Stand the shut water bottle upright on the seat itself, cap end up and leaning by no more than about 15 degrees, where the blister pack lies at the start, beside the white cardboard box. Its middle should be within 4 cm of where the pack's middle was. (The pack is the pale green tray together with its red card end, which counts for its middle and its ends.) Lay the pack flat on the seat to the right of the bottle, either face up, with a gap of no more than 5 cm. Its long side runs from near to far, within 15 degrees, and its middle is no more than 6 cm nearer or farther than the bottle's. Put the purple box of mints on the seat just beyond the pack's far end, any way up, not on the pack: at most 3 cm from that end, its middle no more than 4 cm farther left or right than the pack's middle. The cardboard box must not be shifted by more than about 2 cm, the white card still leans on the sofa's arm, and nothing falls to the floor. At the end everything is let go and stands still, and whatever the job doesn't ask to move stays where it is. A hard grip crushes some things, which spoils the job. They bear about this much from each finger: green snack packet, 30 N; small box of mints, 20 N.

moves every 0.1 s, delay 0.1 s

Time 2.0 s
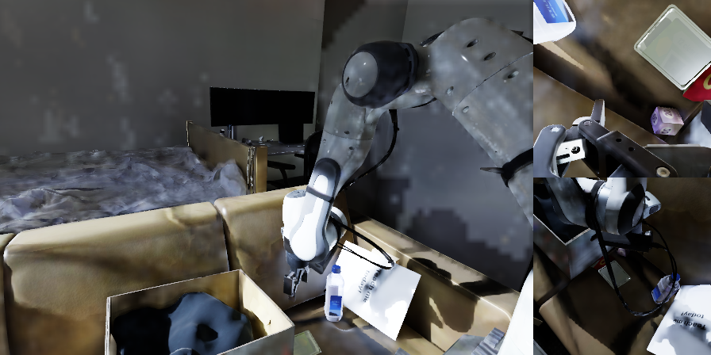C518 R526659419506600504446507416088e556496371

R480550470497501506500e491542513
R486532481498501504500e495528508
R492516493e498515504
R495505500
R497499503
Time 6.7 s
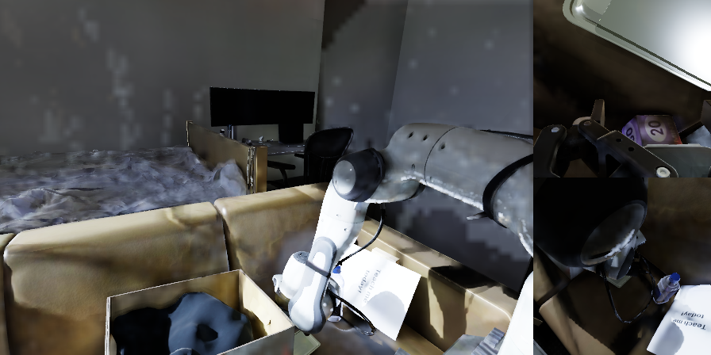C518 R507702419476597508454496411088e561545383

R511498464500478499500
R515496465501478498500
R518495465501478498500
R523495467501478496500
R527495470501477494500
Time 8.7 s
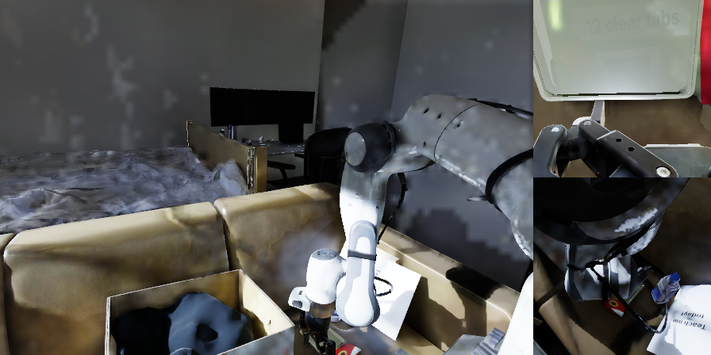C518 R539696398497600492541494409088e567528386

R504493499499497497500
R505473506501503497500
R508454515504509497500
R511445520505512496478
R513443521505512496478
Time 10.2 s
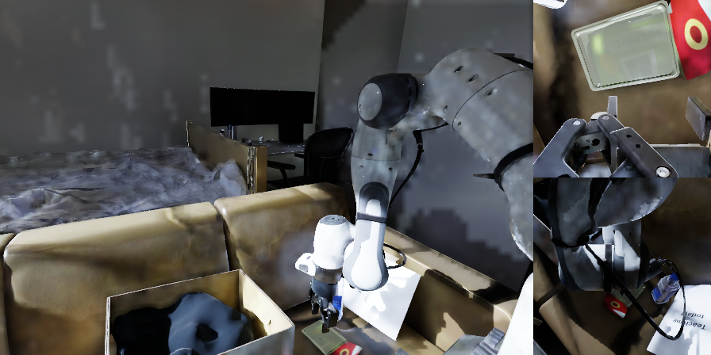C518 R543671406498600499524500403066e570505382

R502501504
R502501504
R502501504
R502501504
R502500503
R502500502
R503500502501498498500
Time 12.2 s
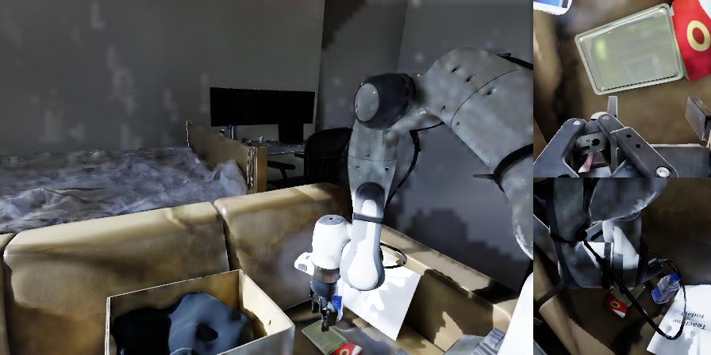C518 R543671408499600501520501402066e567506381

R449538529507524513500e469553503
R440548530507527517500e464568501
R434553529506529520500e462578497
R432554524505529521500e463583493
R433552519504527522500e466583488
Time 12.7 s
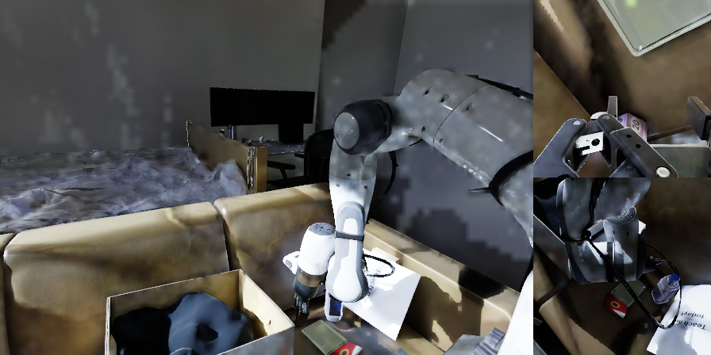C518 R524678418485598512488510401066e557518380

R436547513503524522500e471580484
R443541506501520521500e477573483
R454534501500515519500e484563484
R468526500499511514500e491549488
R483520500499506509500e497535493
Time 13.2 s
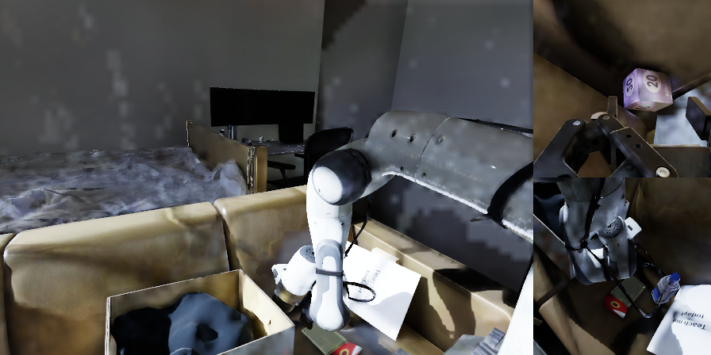C518 R503689422467592522460507409066e546538375

R492516500499504506500
R497513499499502504500
R500512497499501503500
R500512495
R500512494
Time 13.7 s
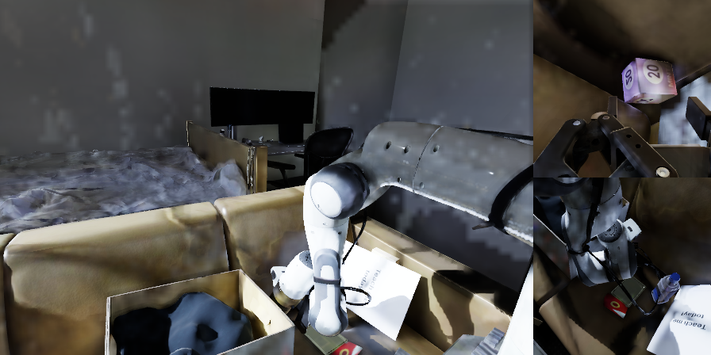C518 R499690424463590524456506410066e545543374

R501512493
R501512493
R501512493
R501512493
R501512493
R501512493
R501511493
R500508495
R499504498
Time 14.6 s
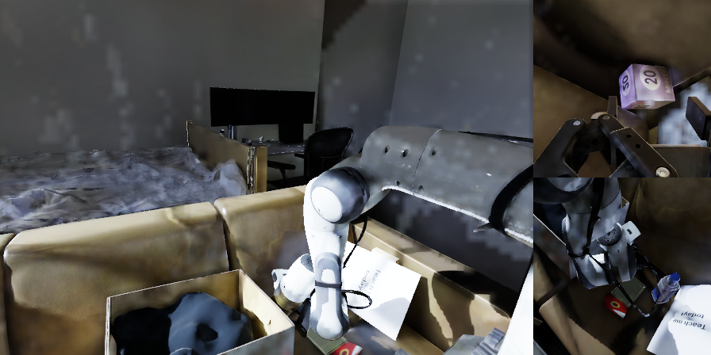C518 R500693423462590524455505411066e545545373

hold
hold
hold
hold
hold
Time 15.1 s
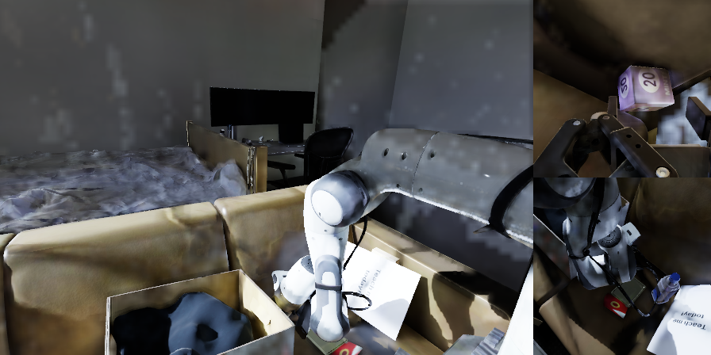C518 R499693423462589524455504411066e545547373

hold
hold
hold
hold
R497508503500503499500
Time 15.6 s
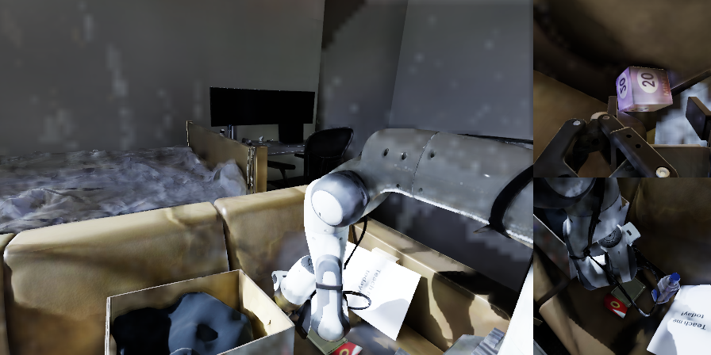C518 R499693422461589523456504410066e545547373

R493517506499505499500
R490524507499505499500
R488528507500505499500
R488527507500504500500
R490526508500503500500e515527502
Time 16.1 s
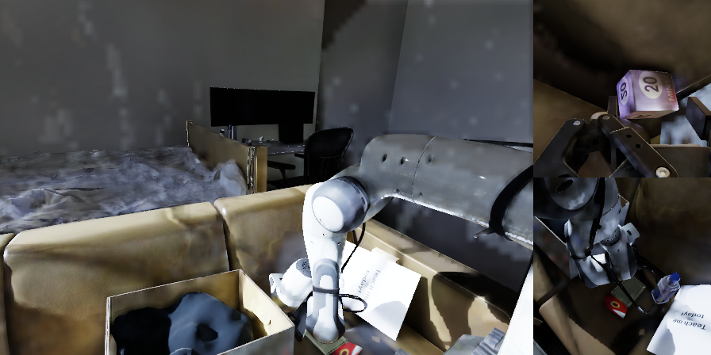C518 R497698423463590524453504412066e546551373

R493519507e514520503
R495512506
R500508506498504497500
R503506506496508493500
R505504507494510490500
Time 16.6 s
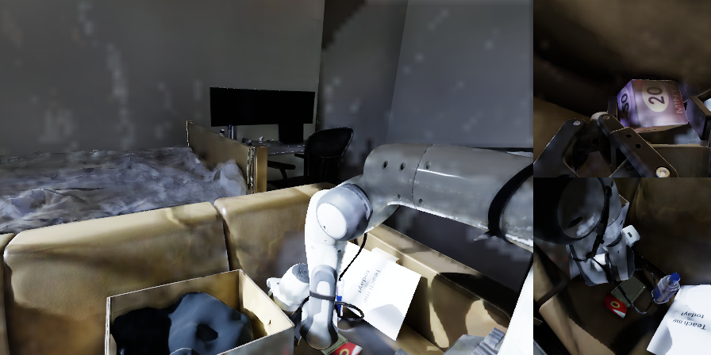C518 R496703425465591524450503413066e549555373

R507500506492512489500
R510496507494509491500
R514493508496506494500
R518492507497504497500
R523493505497503498500
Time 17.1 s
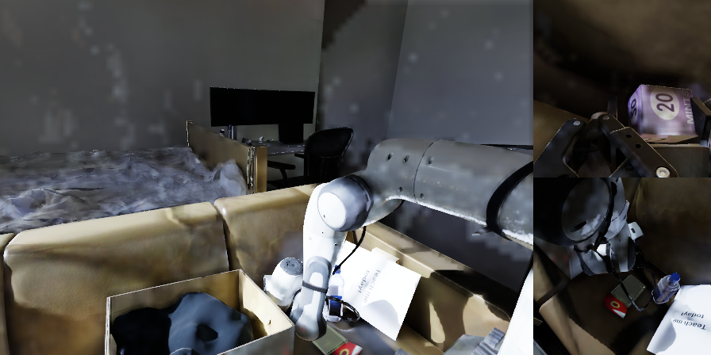C518 R497704428475594522443504418066e550553375

R526493507497502498500
R528492510497501499500
R523491509
R519492509
R511492504
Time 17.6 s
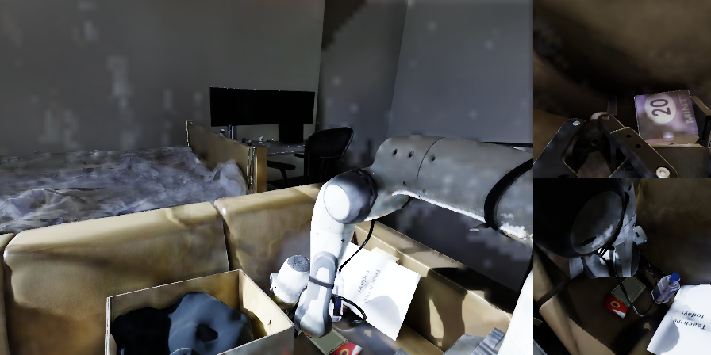C518 R503704429474595520441501419066e555552378

R503490500
R500481496
R502472494
R506463494
R511457494
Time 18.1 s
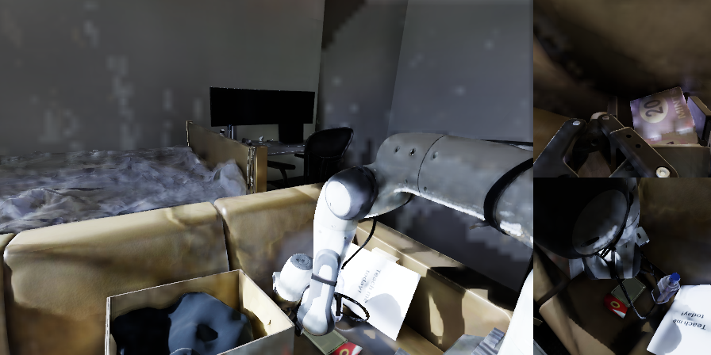C518 R505702429474595519442501419066e555550379

R512464494
R510473494
R507482492
R505489491
R504493491
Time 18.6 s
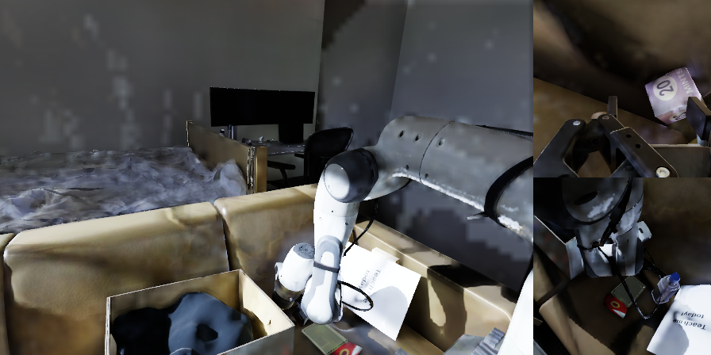C518 R507693430475595520442501419066e554541380

R503494492
R503493493
R502493494
R502493495
R502493495
R502493495
R502493495
R502493495
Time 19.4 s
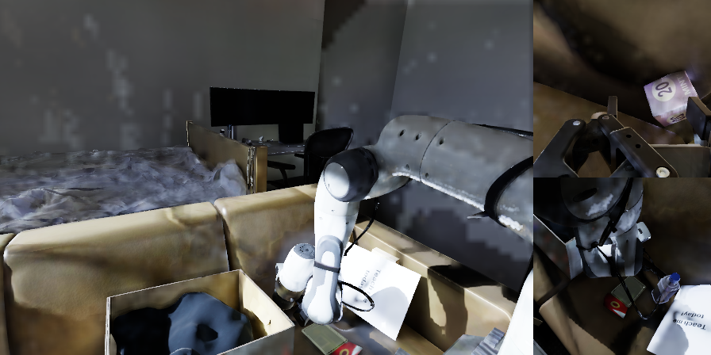C518 R507693429475595519442501419066e554540380

R502493496
R501495497
R501497498
hold
hold
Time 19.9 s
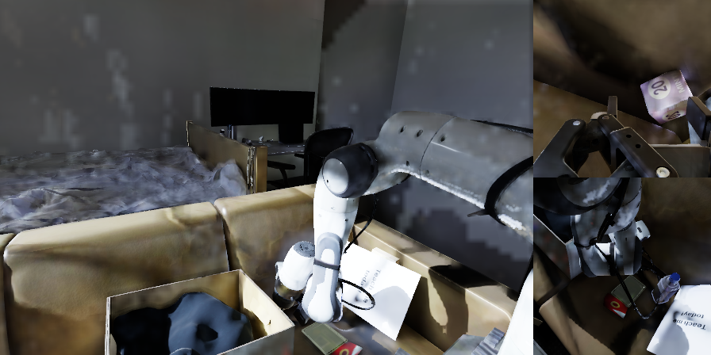C518 R507692428476595519442501419066e553538380

hold
hold
hold
hold
hold
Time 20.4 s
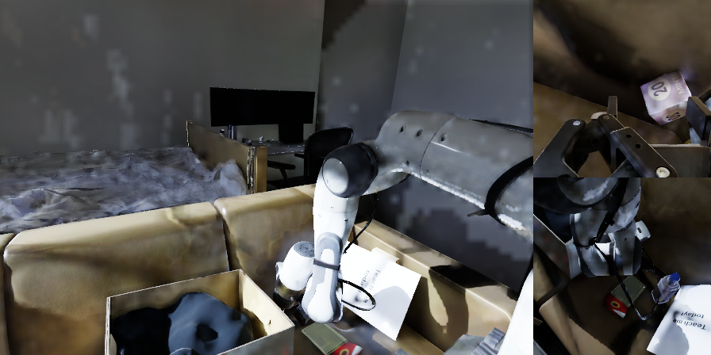C518 R508692427476595519441501419066e553538380

hold
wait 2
R491500496501491500500
R482501491501483499500
R476507489501476499500
R474513492501473499500
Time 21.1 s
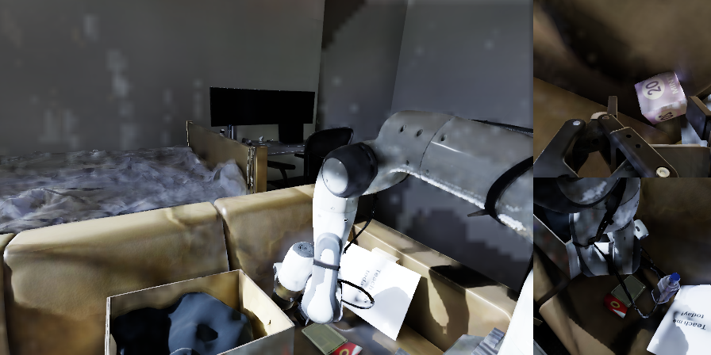C518 R505692425475595517449502414066e553538380

R481521501501481500500
R487527509501489501500
R493530511501495501500
R493530509501497501500
R492527509
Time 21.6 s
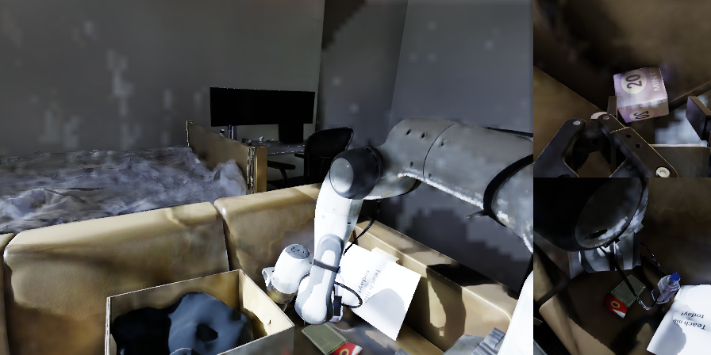C518 R500696423473596512466503406066e558543382

R492523509
R494519509
R496514509
R498511509
R499509505501500501492
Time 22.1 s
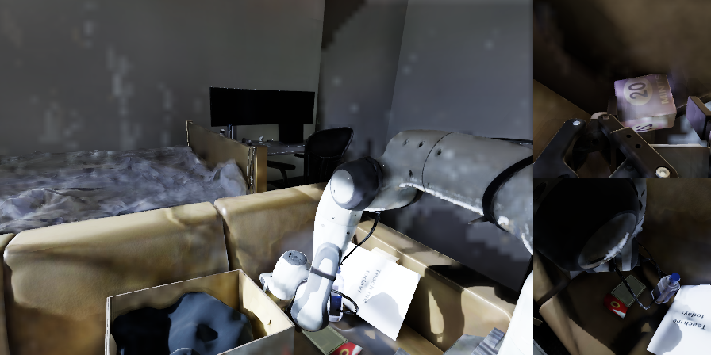C518 R498701423473595512467503406066e559549381

R499508502500500501492
R499508499500500501493
R499507496
R498507497
R498506498
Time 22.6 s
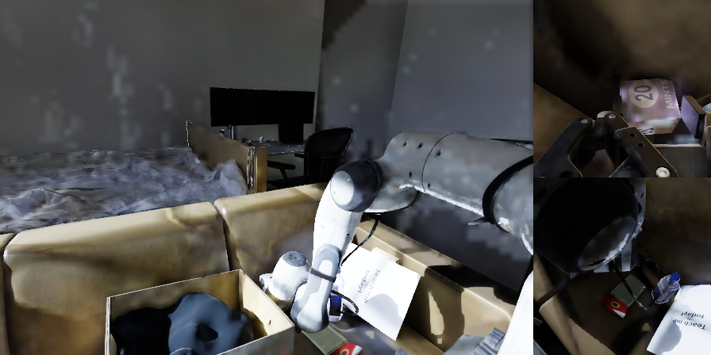C518 R497701423473595512467503405058e559550381

R499506500
R500505501
R501505501
R501505501
R501505501
R501505501
R500505501
R500505501
R499504502
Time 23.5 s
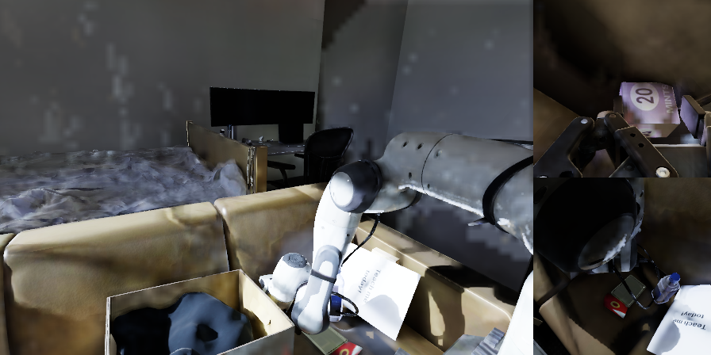C518 R497702422473595512468502405057e559550381

R499503503
R498503504
R498503504
R499502504
R499502503
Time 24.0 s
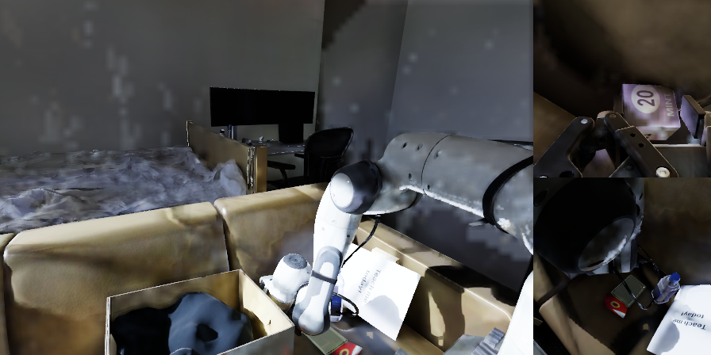C518 R497702422472595512468502405057e559551381

R499502503
R499502503
R499502503
R499502503
R499502503
R499501503
R499501503
R500500502
hold
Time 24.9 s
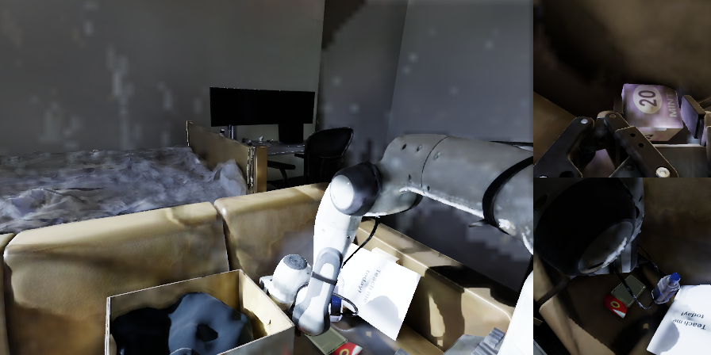C518 R497703422472595512467503406057e559551380

hold
hold
R497499502501504503500
R494499504502508507500
R493500504502511509500
R494502503502508507500
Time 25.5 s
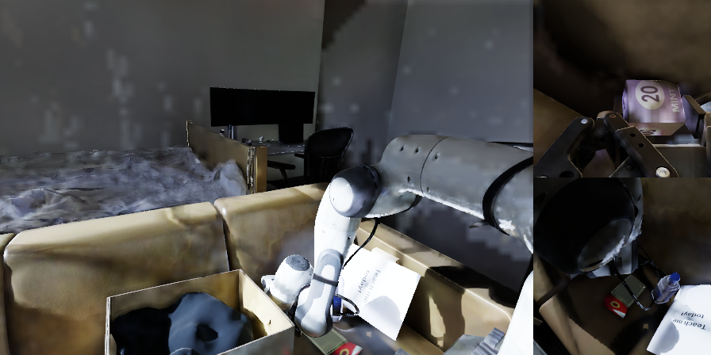C518 R496702423468594515463502407057e558552380

R495502501501505504500
R497502502501503501500
R498500503
R499500504500502500490
R499500503500502500490
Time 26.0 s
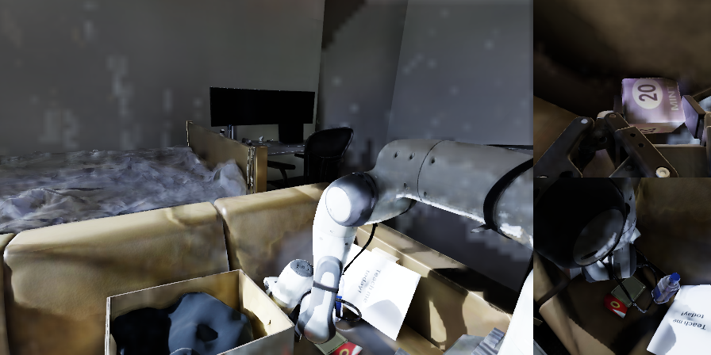C518 R495702423464592517459501409056e556554378

R500500502500502499492
hold
hold
hold
hold
hold
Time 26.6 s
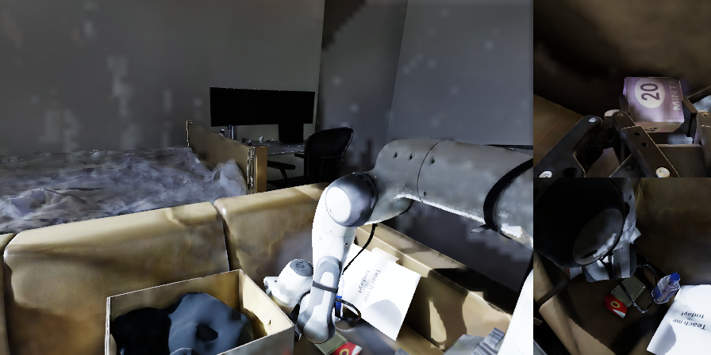C518 R495702423464592518458501409047e556554378

hold
hold
hold
hold
R501500499500499500507
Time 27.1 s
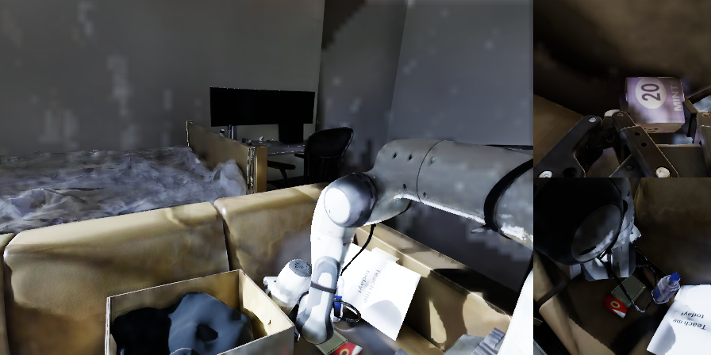C518 R495702424465592518457501410047e555554378

R501499499500499500507
R501499499500499500506
hold
R501499499500500500492
R501500499500500500492
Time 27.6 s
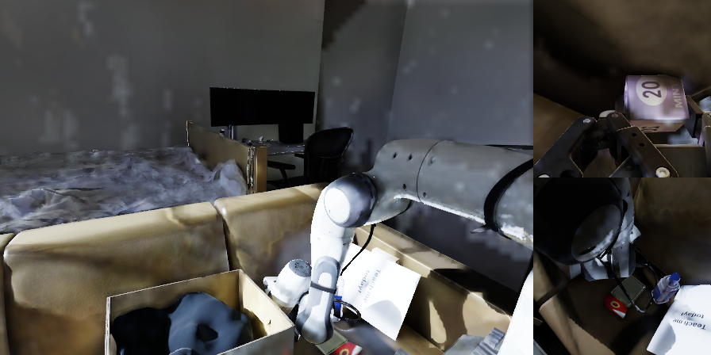C518 R495702424465592518457502410054e555554378

R501500499500500500492
hold
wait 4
R500499499500499500508
R500499499499499500508
R500498499499500500506
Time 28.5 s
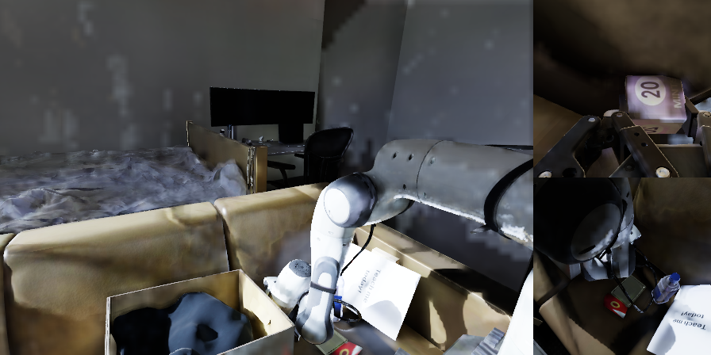C518 R495703424465592518457502410051e555554377

R499498500
R499498500499500500491
R499498500499500500491
R499498500499500500494
hold
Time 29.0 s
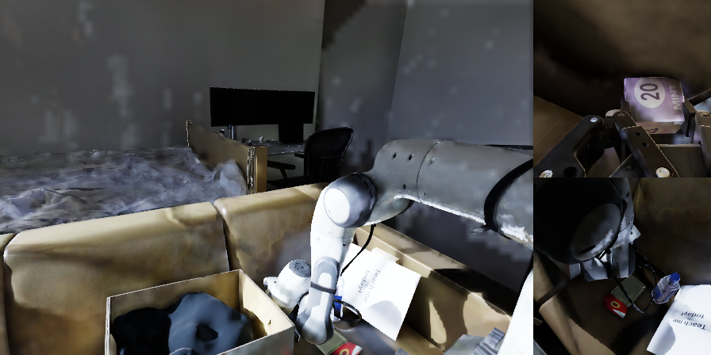C518 R495703424465592518458502409046e555554377

hold
hold
hold
hold
hold
hold
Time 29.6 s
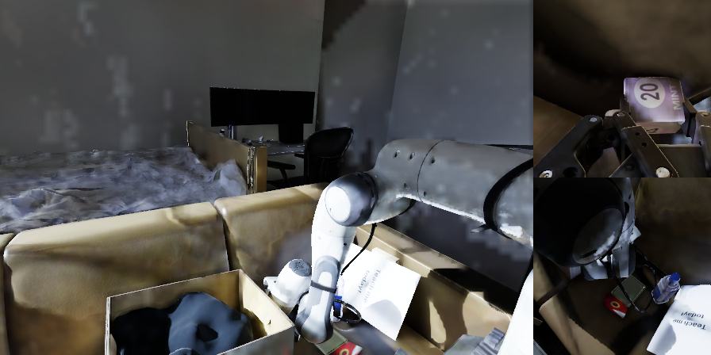C518 R495703424465592518457501410046e556554378

hold
hold
R500500499500500500507
R501500499500500500508
R501500499500500500506
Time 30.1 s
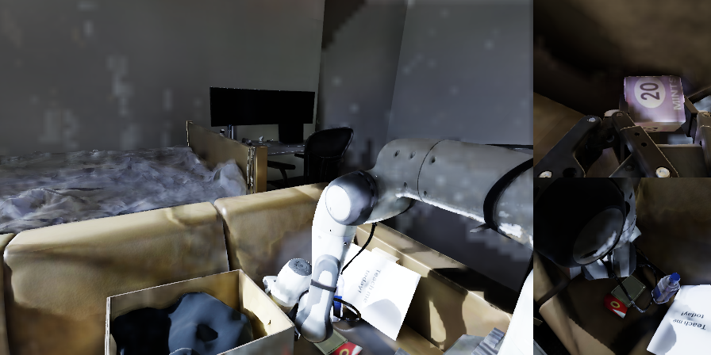C518 R495702424465592517458501409051e556554378

hold
R501500499500500500492
R501501499500500500492
R501501499500500500493
hold
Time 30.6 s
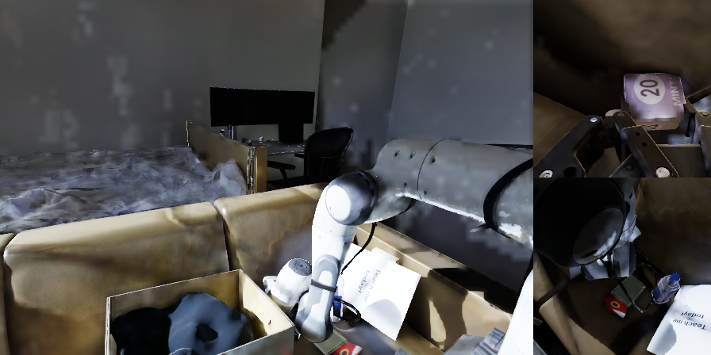C518 R495702424465592517458501409046e556554378

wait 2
R501501500500500500508
R501501500500500500508
R501500500500500500506
hold
R500500500500500500492
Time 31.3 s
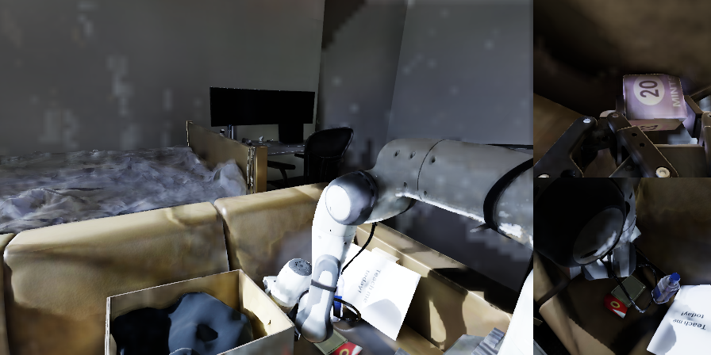C518 R495702424465592517458501409054e556554378

R500500500500500500492
R500500500500500500492
hold
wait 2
R500500501500501500507
R500500501500501500507
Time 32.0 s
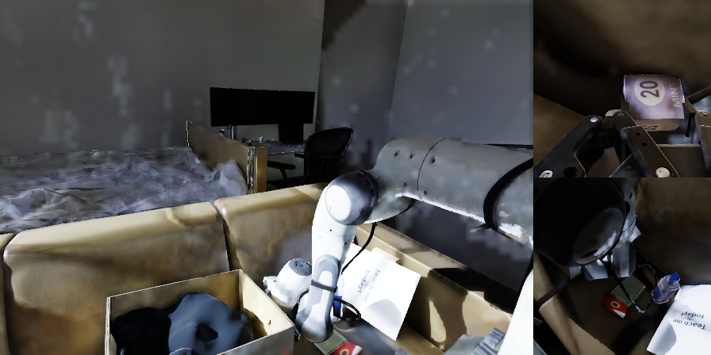C518 R495702423465592517458501409046e556554378

R500500501500501500506
hold
R500500501500501500492
R500500501500501500492
R500500501500501500492
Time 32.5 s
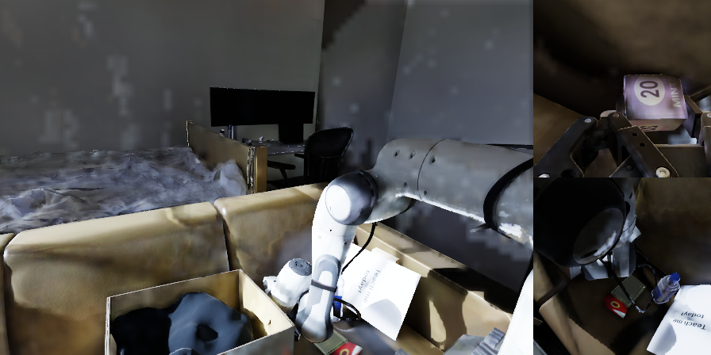C518 R495702423465592517458501409049e556554378

hold
hold
hold
R500500501501500500507
R500500501501500500507
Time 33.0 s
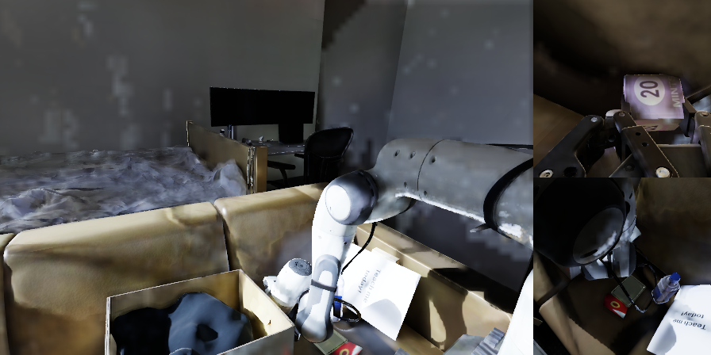C518 R495702423465592517458501409046e556554378

R500500501501500500506
R498499500
R497499500500500501492
R497499500500500501492
R498499500500500501492
